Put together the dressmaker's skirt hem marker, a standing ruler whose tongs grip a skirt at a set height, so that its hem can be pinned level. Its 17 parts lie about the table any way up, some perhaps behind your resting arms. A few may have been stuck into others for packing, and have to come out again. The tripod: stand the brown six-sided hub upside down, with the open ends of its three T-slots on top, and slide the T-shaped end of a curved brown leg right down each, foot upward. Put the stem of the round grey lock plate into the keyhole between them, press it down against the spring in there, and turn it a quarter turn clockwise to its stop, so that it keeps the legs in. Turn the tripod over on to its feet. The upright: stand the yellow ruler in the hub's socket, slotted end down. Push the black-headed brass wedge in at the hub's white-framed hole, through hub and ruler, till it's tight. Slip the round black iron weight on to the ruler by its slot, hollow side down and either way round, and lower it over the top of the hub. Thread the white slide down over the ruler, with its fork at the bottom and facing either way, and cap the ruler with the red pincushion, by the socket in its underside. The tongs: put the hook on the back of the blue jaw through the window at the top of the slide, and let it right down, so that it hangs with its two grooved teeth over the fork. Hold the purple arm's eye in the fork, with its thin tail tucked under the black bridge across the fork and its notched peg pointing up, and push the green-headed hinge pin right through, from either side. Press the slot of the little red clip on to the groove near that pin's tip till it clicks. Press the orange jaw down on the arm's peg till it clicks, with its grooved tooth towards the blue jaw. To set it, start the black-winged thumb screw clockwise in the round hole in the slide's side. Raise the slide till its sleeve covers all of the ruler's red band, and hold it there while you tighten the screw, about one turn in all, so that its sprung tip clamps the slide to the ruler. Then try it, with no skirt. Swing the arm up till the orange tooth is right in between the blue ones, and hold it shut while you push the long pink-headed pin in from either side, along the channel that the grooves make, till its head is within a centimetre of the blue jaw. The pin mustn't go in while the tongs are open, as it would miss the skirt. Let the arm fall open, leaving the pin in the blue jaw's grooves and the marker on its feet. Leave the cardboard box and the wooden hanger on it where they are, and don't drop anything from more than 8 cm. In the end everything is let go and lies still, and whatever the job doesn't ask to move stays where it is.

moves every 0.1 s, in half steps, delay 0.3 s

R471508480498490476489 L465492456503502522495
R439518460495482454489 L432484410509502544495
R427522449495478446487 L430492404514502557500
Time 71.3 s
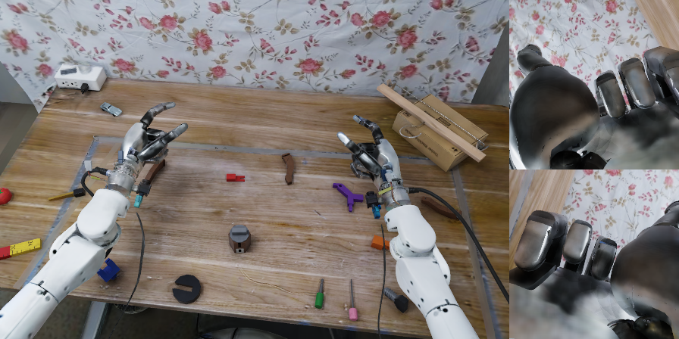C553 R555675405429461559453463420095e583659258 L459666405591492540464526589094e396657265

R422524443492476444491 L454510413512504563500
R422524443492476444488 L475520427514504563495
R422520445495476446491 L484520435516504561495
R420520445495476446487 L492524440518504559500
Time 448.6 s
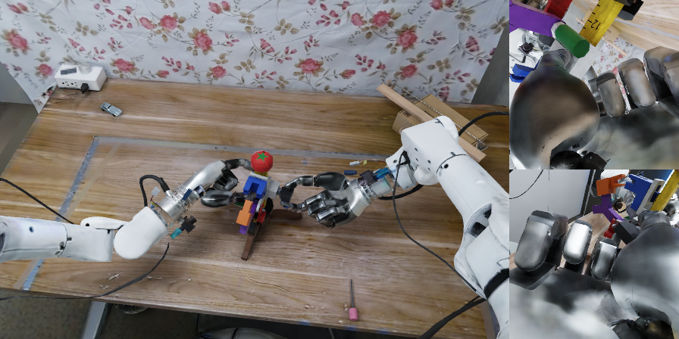C553 R520681365402487516518410539033e584621301 L503681372596526490511496599026e398625305

R525506490543508483507 L504502496
R518506493547510483505
R511508491547510485507
R511510489545510485506
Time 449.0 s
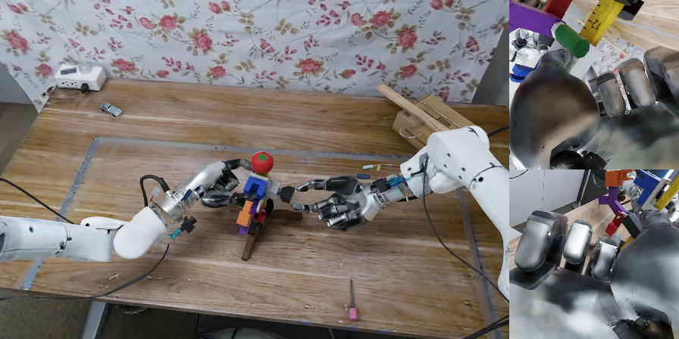C553 R527681364402491518513403519039e598622289 L503681372596526489512496599026e398625305

R509512489545510483507e549492413
R509510489545510483505e543486417
R509510487545508483507
R507512488545508483505
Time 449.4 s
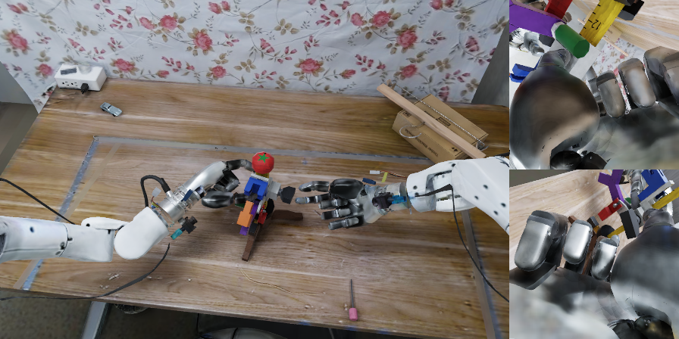C553 R527680364403493522504401488046e609624273 L503681371596525489512496599026e398625305

R507512488547510483506
R507512488547512483505
R507514488549512483505
R507514488551510483500e501522448
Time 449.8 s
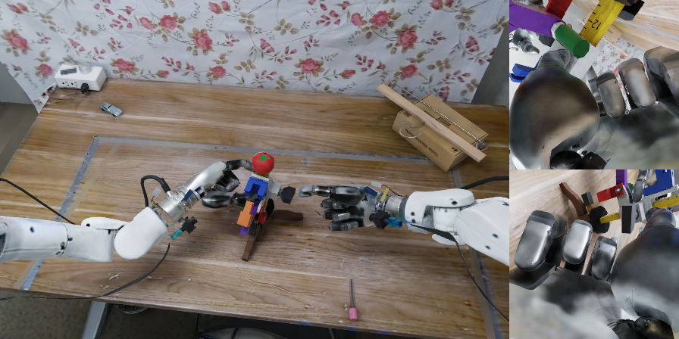C553 R529679365404496526492411454053e615621259 L503681371596525489512496599026e398625305

R505514488553512483500e493536452
R505514488553514483500
R503514488551512485500
R507516492551512485500
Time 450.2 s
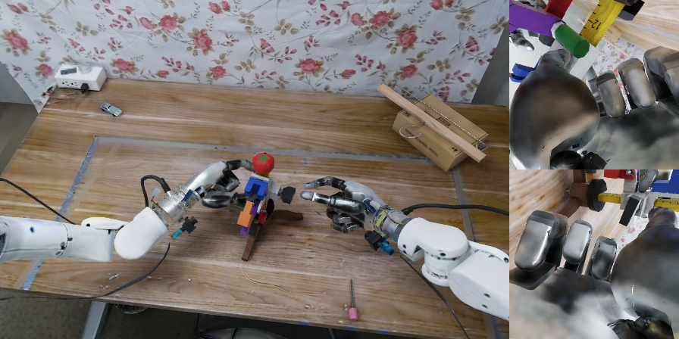C553 R531678365406497533474443422059e616623248 L503681371596525489512496599026e398625305

R508516496528510492500
R506514496504504500500e489522487
R506504500e495510490
R506502504
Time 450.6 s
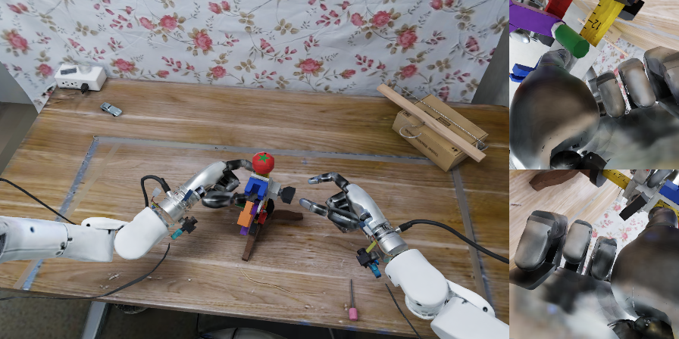C553 R531679363407495537465473410059e613631244 L503681371596525489512496599026e398625305

R506504502
R504502502
R504502502
hold
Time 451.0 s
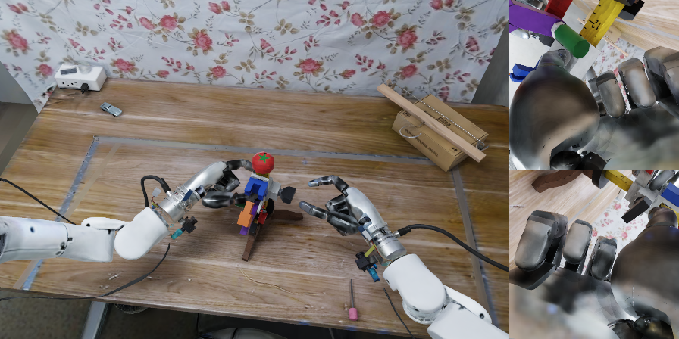C553 R531680363408494538465474410059e612633242 L503681371596525489512496599026e398625305

hold
hold
hold
R482508497500496496500
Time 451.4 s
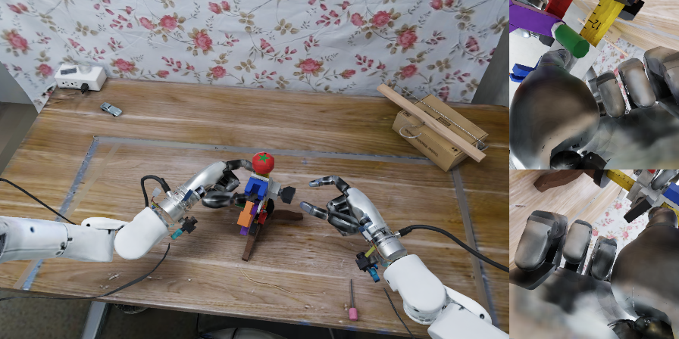C553 R531680363408495538464474410059e612634243 L503681371596525489512496599026e398625305

R468514496499492490500
R468510496497492492500
R470502502500496496500
R472500504
R476498504500498498500
R480496505500498498494
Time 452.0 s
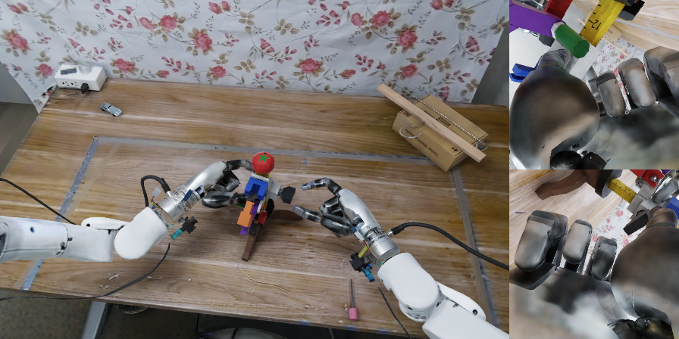C553 R527683362406500535466475409059e611635243 L503681371596525489512496599026e398625305

R482496507500498500494
R482496505
R486498503e492514499
R492496504500500500493e494510496
